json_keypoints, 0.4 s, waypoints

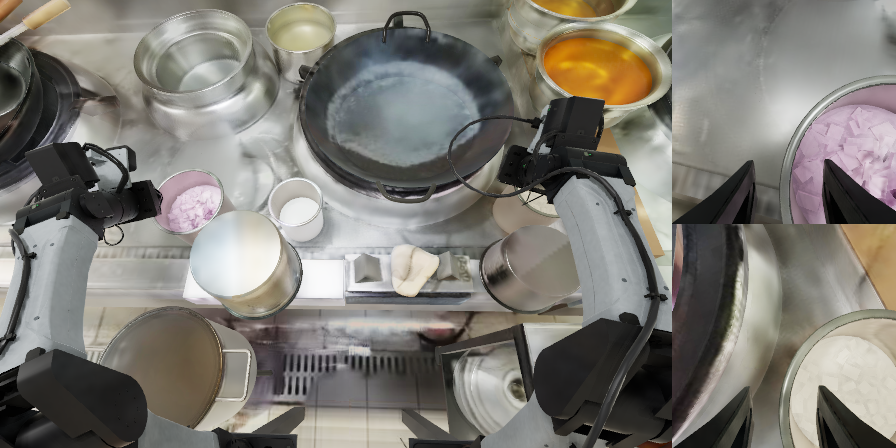R 521 -334 161, 56 -21 -80, -36 -93 -1, 41. L 460 414 166, 58 15 -80, 24 -97 -1, 41. Camera 152 -2 709, 42 5 -91, 2 -100 -5
{"right": {"points": [454.7, -309.2, 257.5, 532.5, -305.9, 161.3, 510.4, -362.5, 160.7]}, "left": {"points": [390.3, 395.5, 261.9, 467.6, 384.2, 165.7, 452.8, 443.8, 166.4]}}

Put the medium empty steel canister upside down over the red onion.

{"right": {"points": [453.1, -310.8, 238.3, 528.4, -307.3, 140.3, 506.8, -363.1, 140.0]}, "left": {"points": [388.8, 394.0, 240.7, 464.4, 382.0, 143.5, 449.9, 440.3, 143.6]}}
